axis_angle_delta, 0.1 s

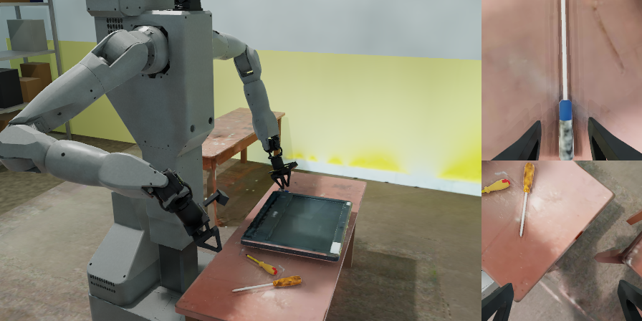R 427 -410 287, 36 41 -84, 75 -66 0, 89. L 239 569 35, 41 -11 -90, -25 -97 0, 41. Base. Camera 981 -1289 893, -44 83 -34, 88 47 0

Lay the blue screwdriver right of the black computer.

right position: 0.0 0.0 0.0; rotation: -0.98 0.09 0.17 0.1; gripper: 8.9
left position: 0.1 0.2 -0.5; rotation: 0.82 -0.40 -0.40 0.1; gripper: 4.2
base: 0.0 0.0 0.0
